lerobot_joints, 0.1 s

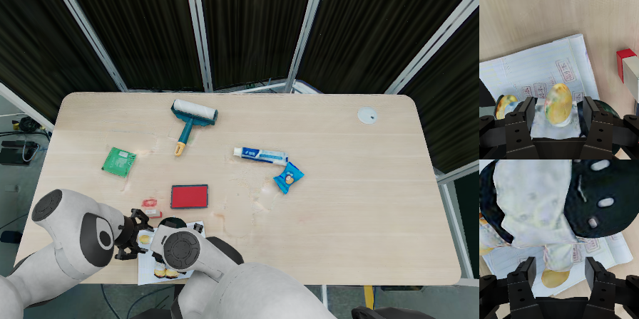R joints 32 16 17 -147 -17 169 -57, 296 121 47, 6 11 -99, 97 -25 3, 50. L joints -6 -8 14 -166 -27 148 -97, 308 254 82, -9 -30 -95, 99 -11 -6, 49. Camera 253 -22 905, 37 2 -93, 7 -100 1
{"right_j1.pos": 31.5, "right_j2.pos": 16.0, "right_j3.pos": 16.7, "right_j4.pos": -146.9, "right_j5.pos": -16.6, "right_j6.pos": 169.0, "right_j7.pos": -57.5, "right_grip.pos": 59, "left_j1.pos": -6.3, "left_j2.pos": -7.6, "left_j3.pos": 14.4, "left_j4.pos": -165.7, "left_j5.pos": -27.2, "left_j6.pos": 147.5, "left_j7.pos": -97.4, "left_grip.pos": 58}

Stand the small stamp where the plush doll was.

{"right_j1.pos": 31.6, "right_j2.pos": 15.6, "right_j3.pos": 16.9, "right_j4.pos": -146.7, "right_j5.pos": -16.2, "right_j6.pos": 168.6, "right_j7.pos": -57.2, "right_grip.pos": 59, "left_j1.pos": -6.7, "left_j2.pos": -5.9, "left_j3.pos": 14.4, "left_j4.pos": -165.1, "left_j5.pos": -27.9, "left_j6.pos": 148.4, "left_j7.pos": -96.8, "left_grip.pos": 71}
